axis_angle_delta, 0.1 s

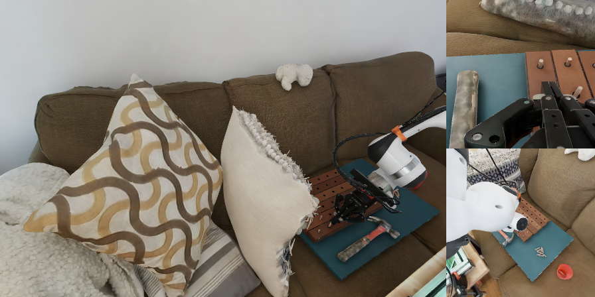R 383 70 100, 1 82 -58, 100 0 1, 4. Camera 1 733 880, 70 -37 -60, -43 -90 5

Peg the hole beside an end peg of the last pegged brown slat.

position: 0.0 -0.1 -0.3; rotation: 0.70 -0.06 -0.71 0.1; gripper: 0.0
